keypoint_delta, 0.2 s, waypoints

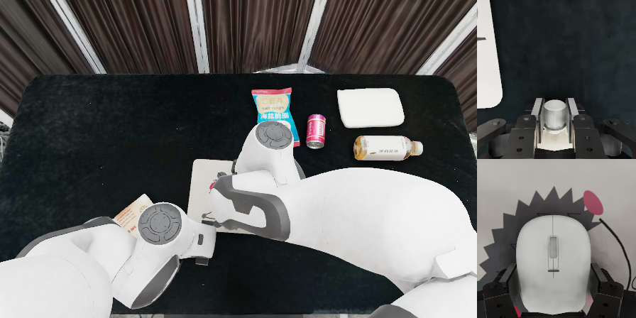R 11 850 237, -17 98 -7, 35 0 -94, 57. L -142 847 97, -6 100 0, -11 0 -99, 18. Camera 874, 0 93 37, 100 0 0

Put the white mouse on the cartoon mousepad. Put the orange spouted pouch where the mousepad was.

R500500501515501462487501537 L500500500501501519498501483
